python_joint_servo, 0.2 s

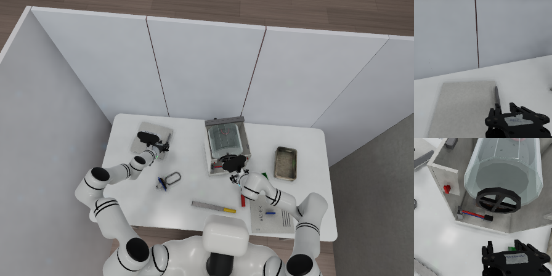R joints 51 102 -127 -103 33 93 42, 375 -97 138, 40 3 -92, 47 -87 17, 50. L joints -56 -71 -3 -71 -5 12 68, 514 285 93, 63 -11 -77, -17 -99 0, 26. Camera 34 44 1269, 41 2 -91, 9 -100 2
right.servo_j([0.898, 1.775, -2.214, -1.795, 0.582, 1.619, 0.740])
right.gripper.move(0.050)
left.servo_j([-0.969, -1.231, -0.044, -1.233, -0.081, 0.216, 1.182])
left.gripper.move(0.026)

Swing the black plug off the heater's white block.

right.servo_j([0.833, 1.873, -2.205, -1.835, 0.372, 1.544, 0.960])
right.gripper.move(0.062)
left.servo_j([-0.969, -1.230, -0.044, -1.234, -0.081, 0.217, 1.182])
